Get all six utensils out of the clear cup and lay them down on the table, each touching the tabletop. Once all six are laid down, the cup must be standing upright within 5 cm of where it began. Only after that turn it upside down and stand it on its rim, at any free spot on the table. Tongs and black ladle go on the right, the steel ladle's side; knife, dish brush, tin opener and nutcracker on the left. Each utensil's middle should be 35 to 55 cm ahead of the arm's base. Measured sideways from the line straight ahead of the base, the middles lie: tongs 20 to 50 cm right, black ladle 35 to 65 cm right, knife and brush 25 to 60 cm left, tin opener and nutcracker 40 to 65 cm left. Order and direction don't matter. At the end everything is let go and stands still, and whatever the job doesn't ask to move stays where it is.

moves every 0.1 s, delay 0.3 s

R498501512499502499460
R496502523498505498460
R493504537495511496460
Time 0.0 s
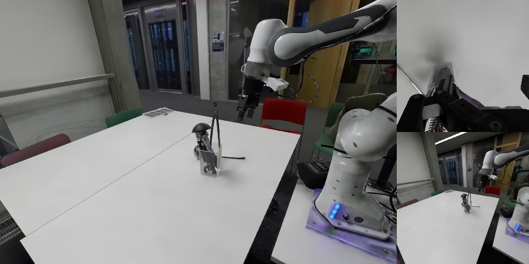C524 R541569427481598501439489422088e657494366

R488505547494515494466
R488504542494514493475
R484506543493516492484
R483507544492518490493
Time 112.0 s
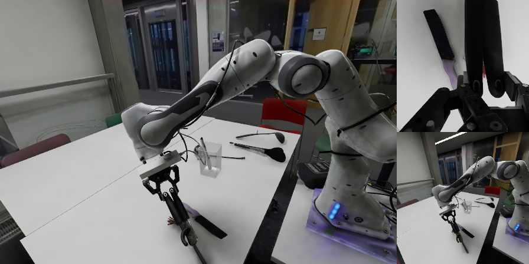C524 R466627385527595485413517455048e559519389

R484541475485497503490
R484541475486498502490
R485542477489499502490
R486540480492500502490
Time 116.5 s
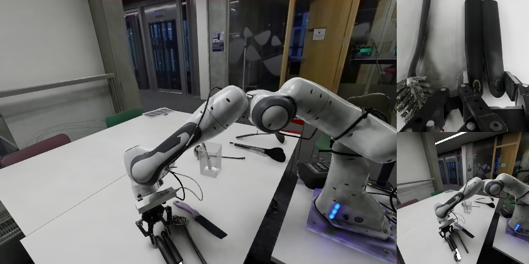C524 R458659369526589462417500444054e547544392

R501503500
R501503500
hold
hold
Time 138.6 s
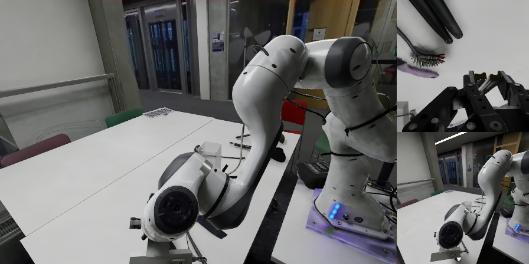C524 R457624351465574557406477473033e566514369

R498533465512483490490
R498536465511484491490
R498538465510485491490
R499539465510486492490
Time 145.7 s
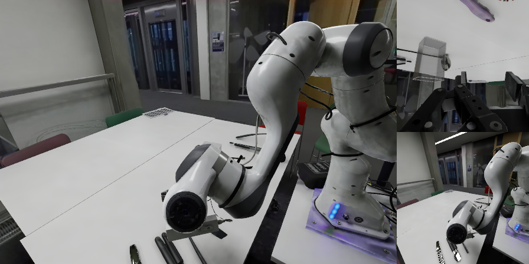C524 R482609386492555583401506487053e576504372

R514485528504508501500
R514485530504508502500
R515486531504509502500
R518485536505510502500
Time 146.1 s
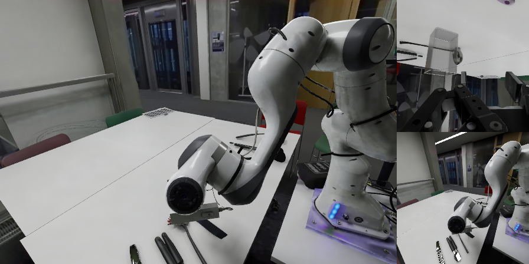C524 R487607397499553585400506495053e579501375

R513487528504508501500
R514488530504508501500
R514488532504509501500
R516489537505510502500
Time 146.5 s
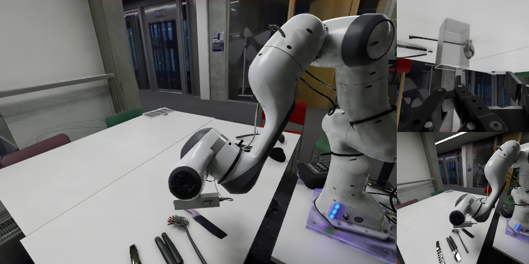C524 R492605406505550586400506502053e580500377

R512489528504508502500
R512491530504508501500
R512492531505508501500
R514492537505509502500
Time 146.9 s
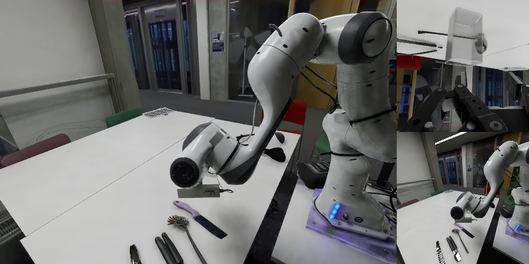C524 R498604418513548587401506512053e582498380

R510492529505507502500
R509494531505507502500
R509495532506507502500
R510497537506508502500
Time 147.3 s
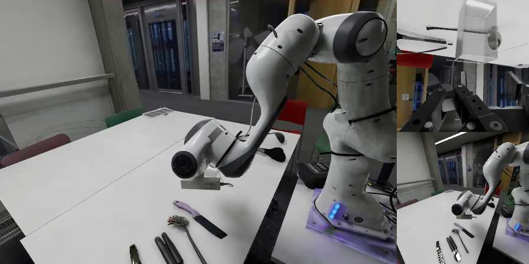C524 R503605428520546587402506519053e582498383

R505496530506506501500
R504499532506506501500
R503503534507506502500
R503506537507506502500
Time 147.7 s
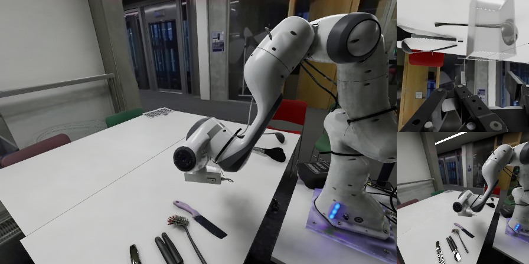C524 R510606438527544586404505528053e582498385

R500507531507505501500
R497508528506504501500
R493509523505503501500
R491508521505502502500
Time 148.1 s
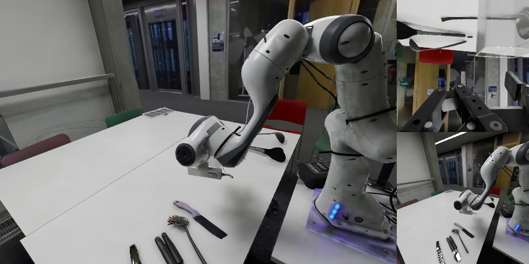C524 R516607449535541584407504537053e580499388

R489507519505502502500
R487506517504501502500
R486505515504500502500
R484503513504500502500
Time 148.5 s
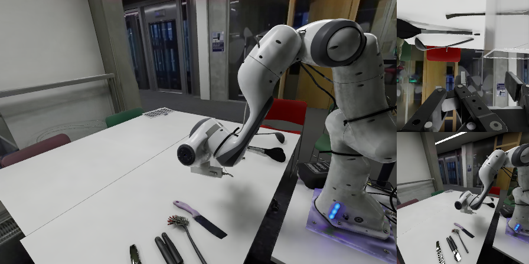C524 R519610454539539583409503541053e579500389

R484503513504500502500
R483503512504500501500
R483503513504500501500
R482502511504499501500
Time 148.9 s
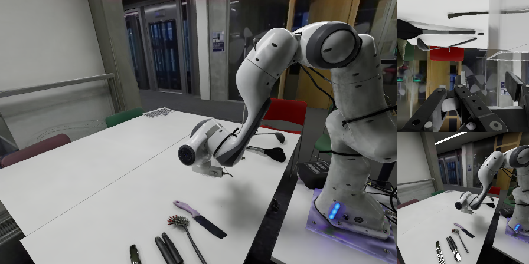C524 R521611456541538583410503543053e577501390

R481501509504499502500
R480500507503498502500
R479499506503498502500
R479499505503498502500e489509495
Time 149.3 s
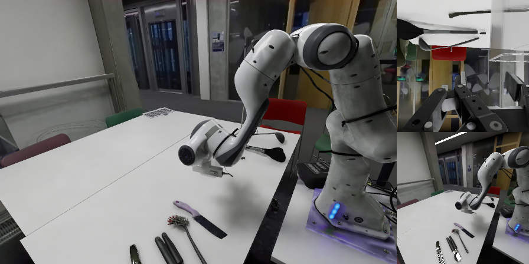C524 R522612458542537583410503544053e577501391

R480498505503498501500
R482499504503498501500
R487500501
R493500500
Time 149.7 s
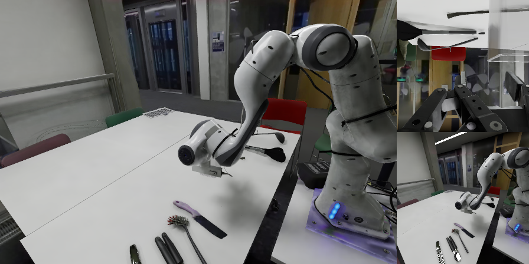C524 R519612460541537583410501544053e575502390

R498499500
hold
R502498500
R502498500
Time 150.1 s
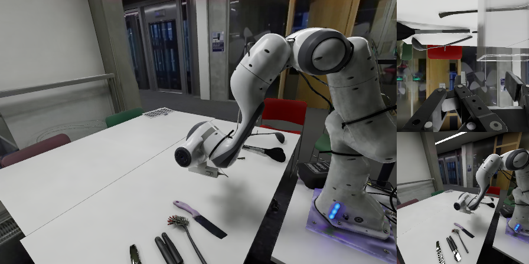C524 R516613460540536584409500542053e574504390

R502498499
R502498499
R502498499
R502498499
R502498499
R502498499
R502498499
R502498499
R502498499
R502498499
R502499499
R503499499
R503500499
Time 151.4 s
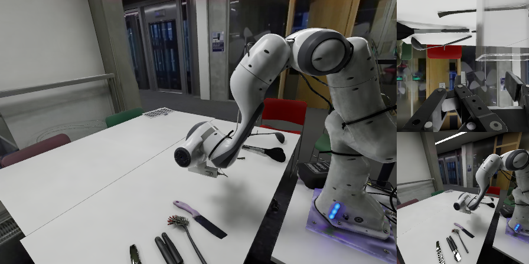C524 R516612460540536585409500542053e574504389

R502500500
hold
hold
hold
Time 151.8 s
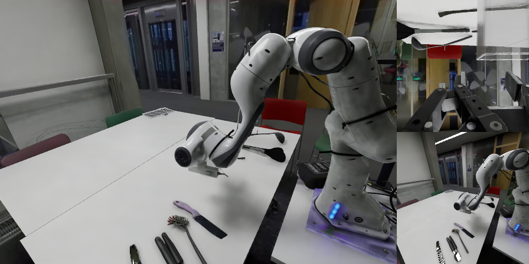C524 R517612460540536584409500543053e574504389

R502505504500500500484
R504510508500500500484
R505514513500500500486
R505517516500500500495
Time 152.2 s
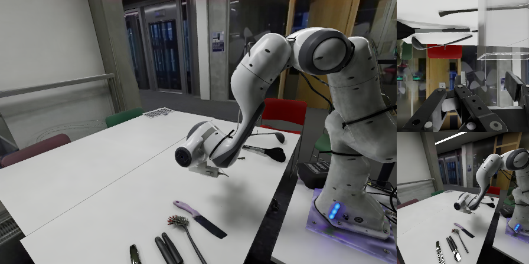C524 R517612460540536584410500543046e574503390

R502519516
R499520515
R497520513
R497520512
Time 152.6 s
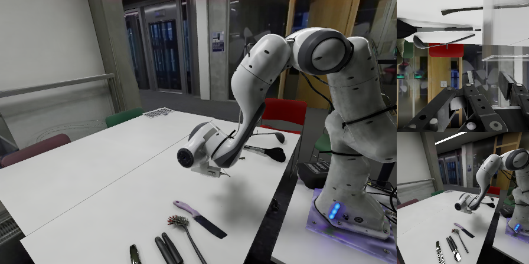C524 R520614462541534584410501544037e574504390

R496519512
R497519512
R496518512
R496516510
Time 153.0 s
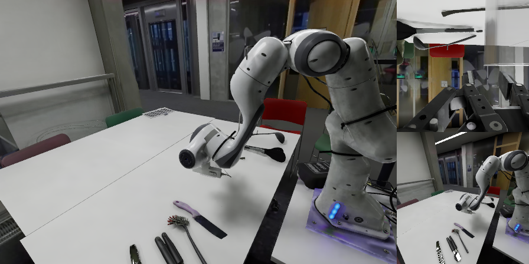C524 R521616464541534584410501544037e573505391

R495514508
R494513506
R494512506
R494512506
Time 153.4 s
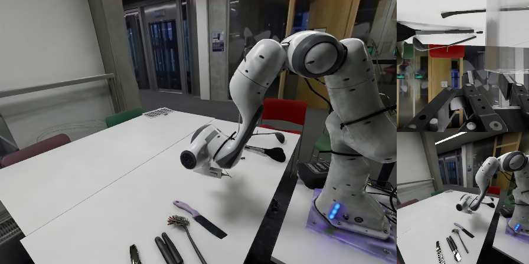C524 R522618466541534584410501544037e572505391

R495510506
R496507504
R496503502
R496501501
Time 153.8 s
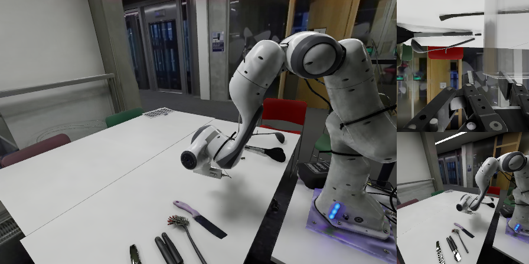C524 R521620467540536584410500543037e571506392

R497500500
hold
hold
hold
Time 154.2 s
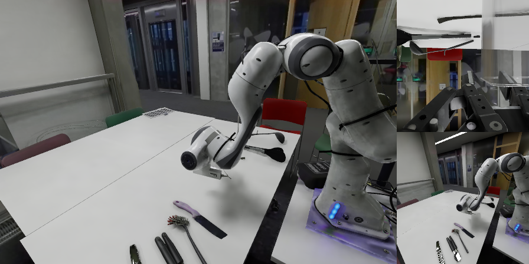C524 R520621467540536584410500543037e571506392

hold
R501499498500500500464
R501499497500500500464
R502499497500500500467
R502499497500500500476
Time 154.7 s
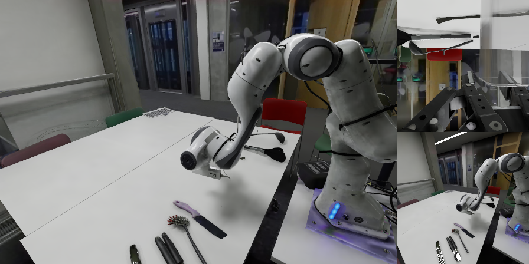C524 R520621467540536585410500543029e570507392

R502499497500500500485
R502500497500500500493
R502491497
R502483497
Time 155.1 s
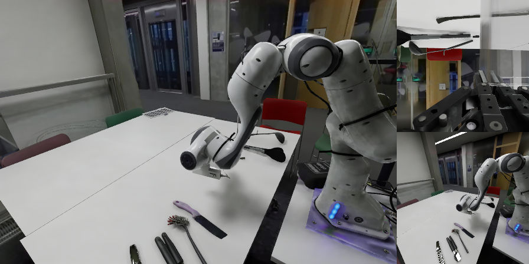C524 R520620467540536585410500543003e570507392

R504475496497500494500
R506468494494501489497
R509464492492502484497
R511463491491502481497
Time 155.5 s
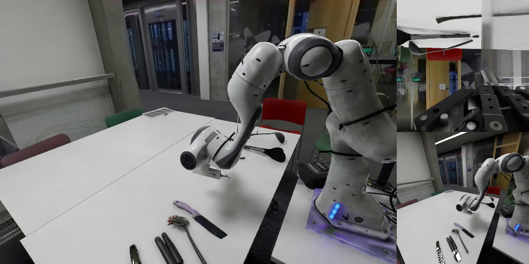C524 R520619467540536584409502542003e571506392

R512467489489502478497
R513472489488503477497
R513478489487503476497
R513481490486504475497
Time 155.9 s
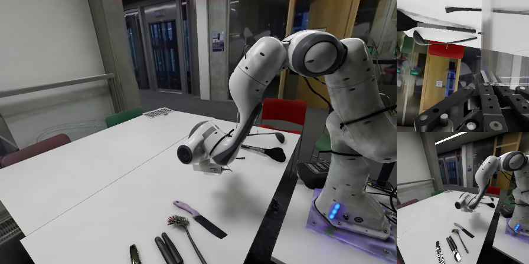C524 R521613466546536581411522541003e573504392

R512485490485504475497
R511488491485504475497
R510493491484504476497
R510496491484504476497
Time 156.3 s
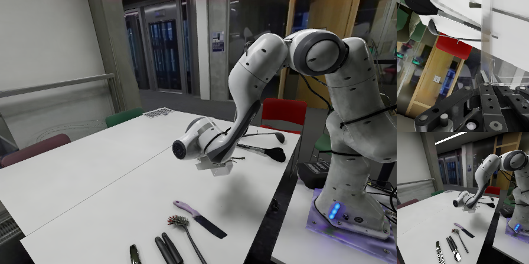C524 R524609464554535576419544538003e573505392

R509498491483504476497
R509499491482504477497
R508501490481504478497
R508502490480504478497
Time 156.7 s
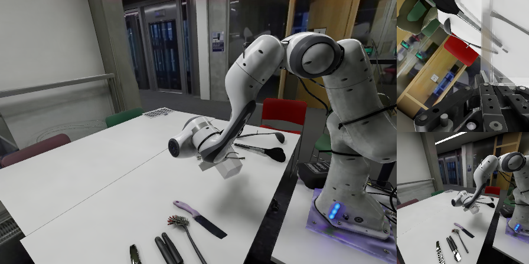C524 R527610462564534569433569528003e570507393

R508503490479504479497
R508504490479504479497
R508505490478504480497
R508505490478504480497
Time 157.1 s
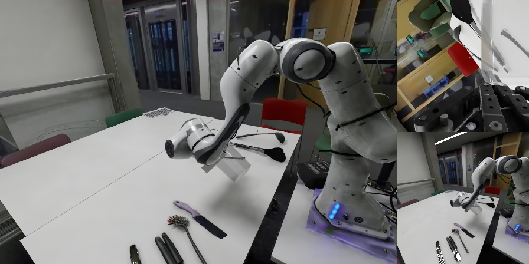C524 R529612460570534563446583516003e567510395

R508505490478504480497
R508504490478504479497
R507504489478504479497
R507505489478504479497
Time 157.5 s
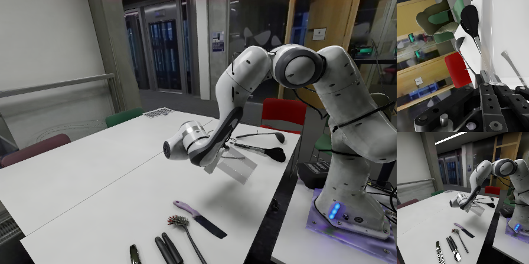C524 R531616458577533555462593497003e564514397

R506505488478504480497
R506506488477504481497
R506506488477504482497
R507506489476505483497
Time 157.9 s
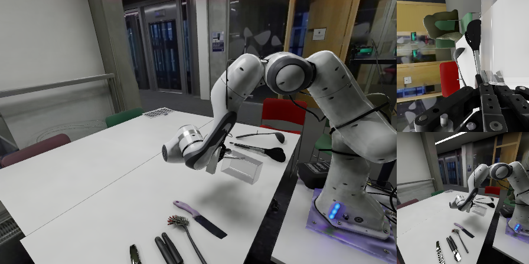C524 R533620457583529548480595477003e560519400

R507506489475505484497
R507506489474505486497
R506506489474505487497
R506506488473506488497
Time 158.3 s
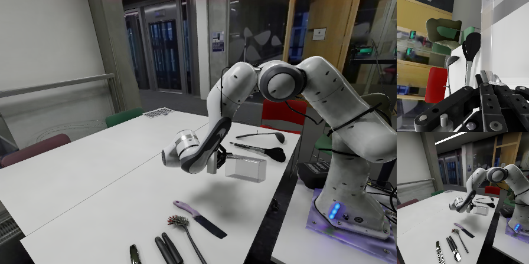C524 R535624455588526540494590456003e557525403

R506506488473506488497
R506507488473506488497
R506508488473505488497
R506508488473505489497
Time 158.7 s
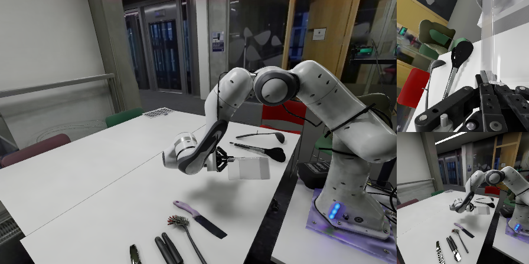C524 R538630453592526530501573432003e555530408

R506508487473505489497
R506508487473506490497
R505508487472506491497
R505509488472506492497
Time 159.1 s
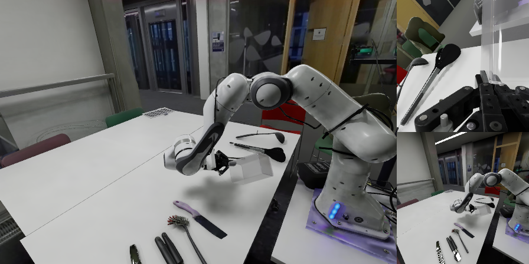C524 R540635451594525521505553415003e554535412

R505509488473506494497
R505507489476506495497
R504504489480506495497
R502498491486505496497
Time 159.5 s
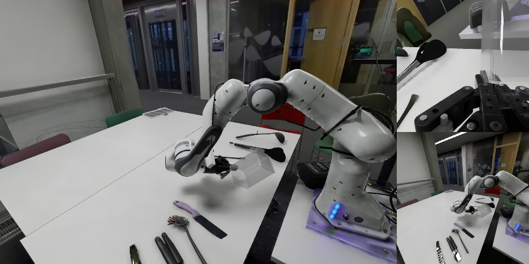C524 R541640449596525513505532405003e554540416

R501496491488504496497
R501495491488504496497e499507502
R502496490487504496497
R502497491487504496497
